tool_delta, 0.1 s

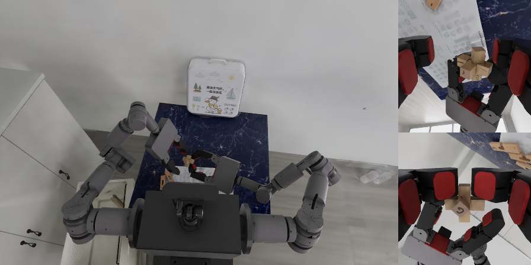R -46 1189 567, -86 20 47, -29 57 -77, 2. L -95 1159 540, 34 94 -10, 43 -6 90, 106. Camera 1333, 1 84 54, 100 -1 0

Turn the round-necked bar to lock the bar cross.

R501495500501500486498 L500494503500500500500
